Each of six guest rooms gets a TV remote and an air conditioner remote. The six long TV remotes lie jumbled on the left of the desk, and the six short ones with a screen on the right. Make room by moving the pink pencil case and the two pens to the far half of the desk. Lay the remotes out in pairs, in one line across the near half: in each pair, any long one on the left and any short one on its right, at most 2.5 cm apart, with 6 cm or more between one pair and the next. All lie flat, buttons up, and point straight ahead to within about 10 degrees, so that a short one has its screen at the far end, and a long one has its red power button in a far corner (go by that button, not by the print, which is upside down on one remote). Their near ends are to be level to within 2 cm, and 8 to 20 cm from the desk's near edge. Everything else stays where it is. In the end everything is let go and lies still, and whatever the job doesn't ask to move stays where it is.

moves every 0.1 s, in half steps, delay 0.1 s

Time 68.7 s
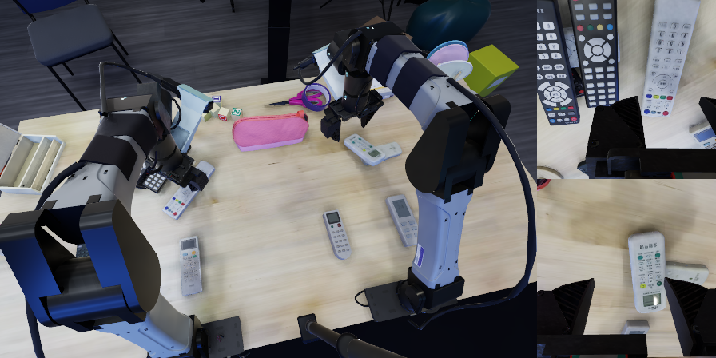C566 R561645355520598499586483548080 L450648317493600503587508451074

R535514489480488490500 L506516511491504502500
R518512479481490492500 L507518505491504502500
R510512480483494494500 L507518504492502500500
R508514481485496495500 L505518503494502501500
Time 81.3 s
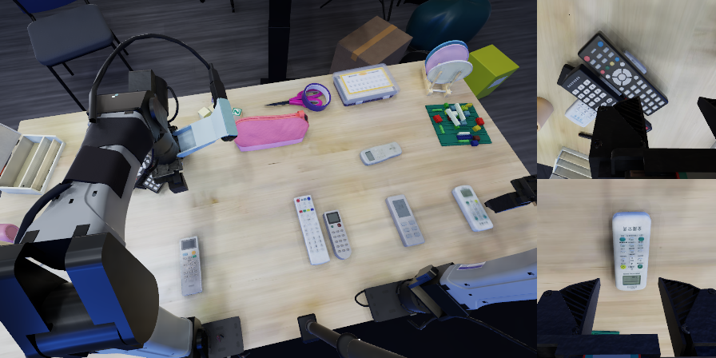C566 R644643297494600503402495480069 L442638323485597518542522412071

R488476489495500505505 L373514564510402471500
R487478491 L385518554507410473500
R489482492 L423522538503430474500
R489486492 L454526523501448476500
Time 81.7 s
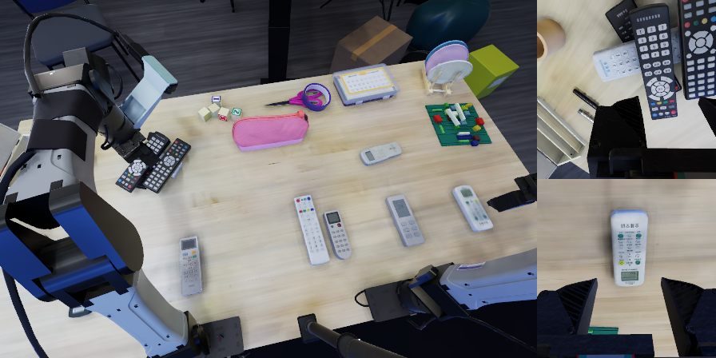C566 R644641296493600502402494480073 L418636334483597519578525442072

R491490492 L488528508498468479500
R491492492 L504530503498482481500
R493492493 L507530504497490485500
R493492495 L505528505496492487500
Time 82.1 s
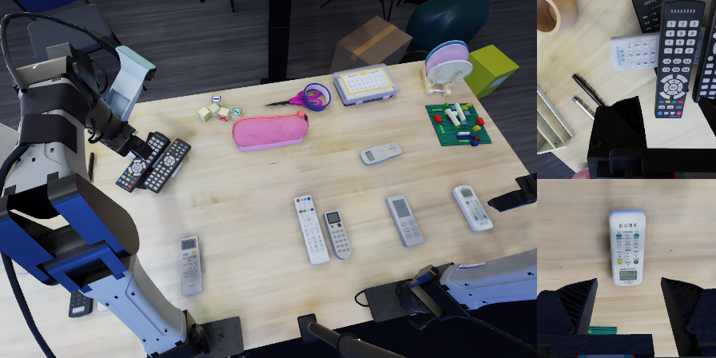C566 R643641296493600501402493480073 L416636334485597518584522451072

R495494495 L503528507498494487500
R497496495 L503528507498494487500
R496498497 L501526506498496489500
L499516504499498494500
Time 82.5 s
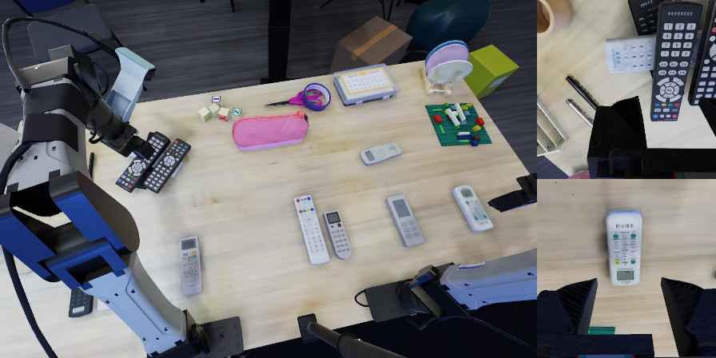C566 R643640295492600501402492480073 L417639334488598516586518452072

L500504502
L502496502
L500496502
L500496500
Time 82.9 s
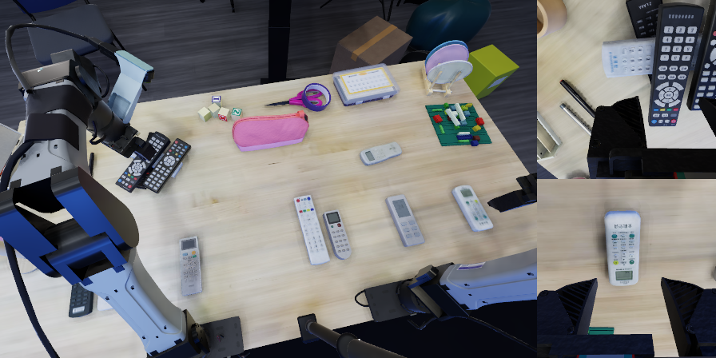C566 R642640295491600501402492480073 L417640334490598516587517453072

L500496500
L500496500
L500496500
L500496500
L500496500
hold
L500514500501500506495
L500530500502498513495
L498554502501498515493
L488554508503498517495
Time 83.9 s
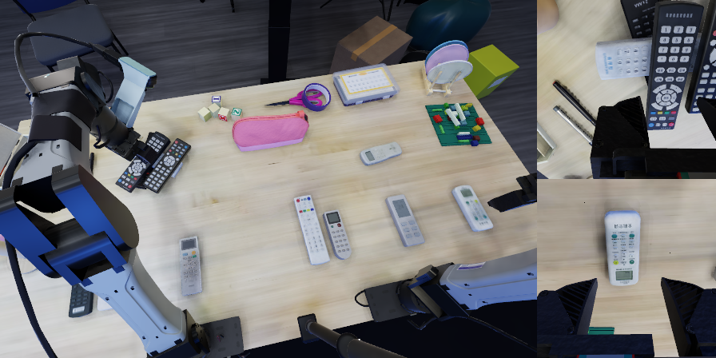C566 R642640296491600501402492480073 L418648332491599512587514453066

L484536521505498515500
L480524527505498513500
L484520521504498511500
L487526514500498508500
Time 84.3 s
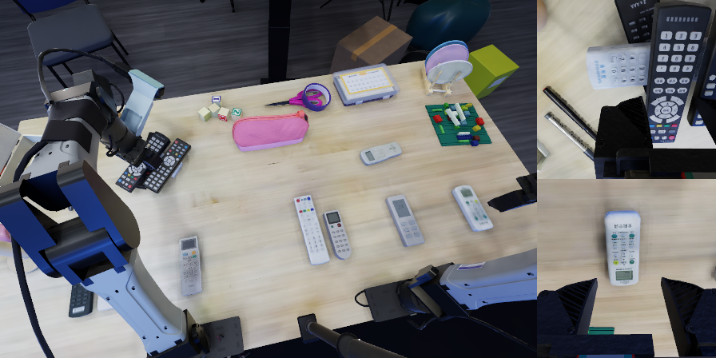C566 R642640296491600501402492480073 L417651333488598514587517453064

L490526508498498508500
L491528504496500507500
L491528502495500507500
L494528501495500507500
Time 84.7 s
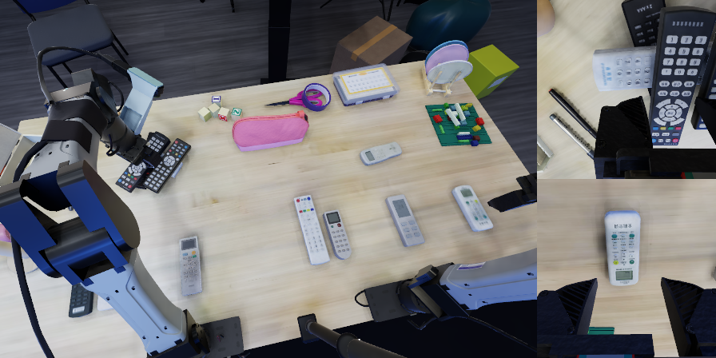C566 R642640296491600501402492480073 L417651334487598515587518454064

L494528501495500507500
L494528501495500507500
L496526499495500505500
L498520498
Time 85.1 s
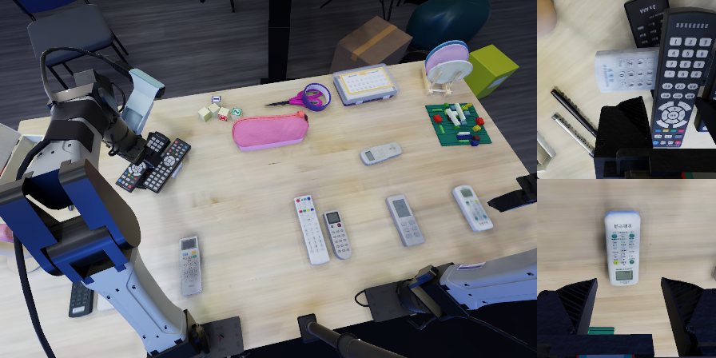C566 R642640296491600501402492480073 L416654335485598514586520453064

L498510498
hold
hold
hold
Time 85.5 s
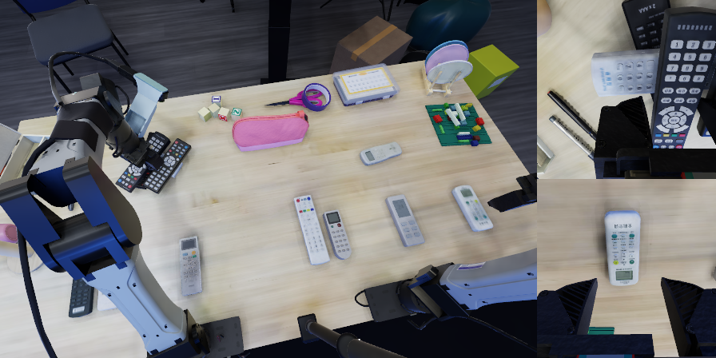C566 R642640296491600501402492480073 L416655334484598513586520453064

hold
L502498500500500498460
L502498500500500498460
L500498500500500498460
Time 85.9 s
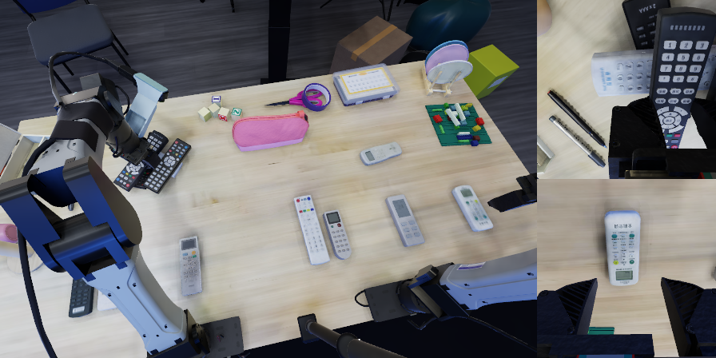C566 R642640296491600501402492480073 L416655334484598513586520453046

L500498500500500500460
L500498500500500500460
L500476500504500501490
L500454500506500501490
L511408496511506506490
L524362493515514509490
L575372480508546512490
